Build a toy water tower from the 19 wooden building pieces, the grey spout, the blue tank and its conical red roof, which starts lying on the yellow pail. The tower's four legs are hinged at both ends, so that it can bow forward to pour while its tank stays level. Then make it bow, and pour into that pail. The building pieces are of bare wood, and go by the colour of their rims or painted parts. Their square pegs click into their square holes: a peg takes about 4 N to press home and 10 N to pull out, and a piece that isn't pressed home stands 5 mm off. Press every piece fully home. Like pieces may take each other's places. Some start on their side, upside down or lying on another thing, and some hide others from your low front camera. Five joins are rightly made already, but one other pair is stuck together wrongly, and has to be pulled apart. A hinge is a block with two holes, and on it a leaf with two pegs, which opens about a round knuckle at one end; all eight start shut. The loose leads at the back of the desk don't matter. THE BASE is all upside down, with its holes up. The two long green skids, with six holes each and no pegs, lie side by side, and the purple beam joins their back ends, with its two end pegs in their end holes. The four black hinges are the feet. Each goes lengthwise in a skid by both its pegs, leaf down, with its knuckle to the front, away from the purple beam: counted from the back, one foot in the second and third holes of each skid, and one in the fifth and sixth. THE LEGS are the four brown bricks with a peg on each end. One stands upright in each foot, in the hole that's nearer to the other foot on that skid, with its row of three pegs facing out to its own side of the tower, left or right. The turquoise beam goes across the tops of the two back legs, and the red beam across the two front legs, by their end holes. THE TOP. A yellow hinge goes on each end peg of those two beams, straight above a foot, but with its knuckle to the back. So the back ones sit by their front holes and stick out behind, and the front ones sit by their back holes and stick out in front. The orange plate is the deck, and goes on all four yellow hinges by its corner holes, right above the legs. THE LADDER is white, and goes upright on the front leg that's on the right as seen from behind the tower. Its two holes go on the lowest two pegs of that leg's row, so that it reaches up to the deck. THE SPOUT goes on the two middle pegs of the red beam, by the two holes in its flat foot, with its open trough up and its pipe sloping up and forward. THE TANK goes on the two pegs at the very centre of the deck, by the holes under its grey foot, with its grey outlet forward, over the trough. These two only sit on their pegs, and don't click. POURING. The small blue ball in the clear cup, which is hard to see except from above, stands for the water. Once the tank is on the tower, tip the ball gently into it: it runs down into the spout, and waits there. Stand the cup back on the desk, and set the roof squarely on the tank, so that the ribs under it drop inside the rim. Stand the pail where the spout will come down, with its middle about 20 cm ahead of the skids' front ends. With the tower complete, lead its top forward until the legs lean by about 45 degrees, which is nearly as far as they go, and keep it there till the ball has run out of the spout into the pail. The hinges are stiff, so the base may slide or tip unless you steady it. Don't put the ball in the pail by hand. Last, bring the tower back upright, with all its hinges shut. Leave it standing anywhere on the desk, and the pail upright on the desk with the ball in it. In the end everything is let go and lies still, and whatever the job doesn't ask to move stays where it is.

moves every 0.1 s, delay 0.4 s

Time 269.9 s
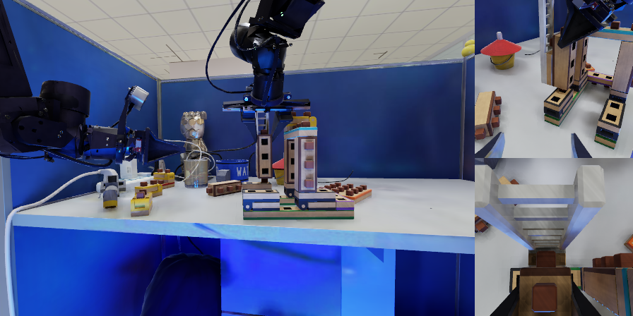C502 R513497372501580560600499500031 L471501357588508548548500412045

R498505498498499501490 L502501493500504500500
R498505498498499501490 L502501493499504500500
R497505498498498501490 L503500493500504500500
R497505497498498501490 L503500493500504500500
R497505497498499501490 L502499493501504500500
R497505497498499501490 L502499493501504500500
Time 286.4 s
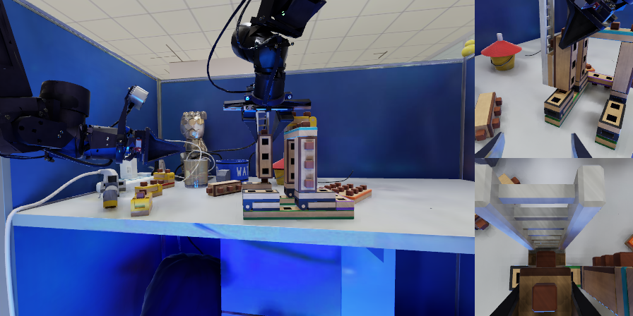C502 R513497371500581559600499501031 L471501357588507548548500412045

R498505499498509501490 L503499493501504500500
R500506500498506500490 L503499493501504499500
R501507500499499500490 L502499493501504499500
R501506500 L502499493501504500500
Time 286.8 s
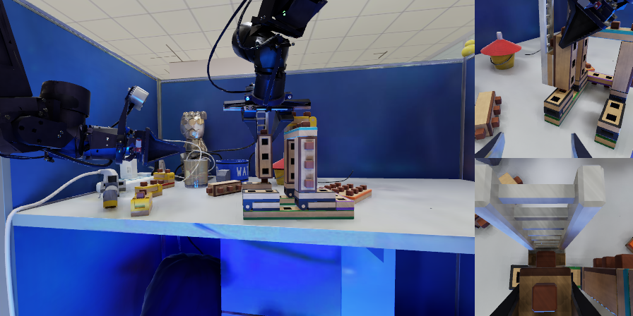C502 R513497371499581559600499504031 L471501357588508548548499412045

R500506499 L503501493500504500500
R499506499 L503501493499504500500
R499506499 L502500493500504500500
R499506499 L502500493500504500500
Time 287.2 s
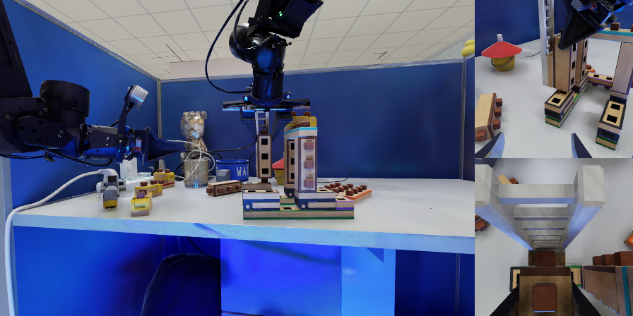C502 R513497371501581559600499500031 L471501357588507548548500412045

R499506499 L502499493501504500500
R499506499 L503499493501504500500
R499506499 L503499493501504499500
R499506499 L502499493501504499500
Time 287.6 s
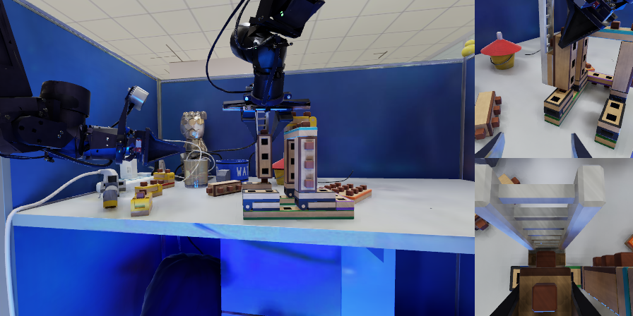C502 R513497371500581559600499501031 L471501357588508548548499412045

R499505499 L502499493501504500500
R499505499 L503501493500504500500
R499506499 L503501493499504500500
R499506499 L502500493500504500500
R499505499 L502500493500504500500
R499506499 L502499493501504499500
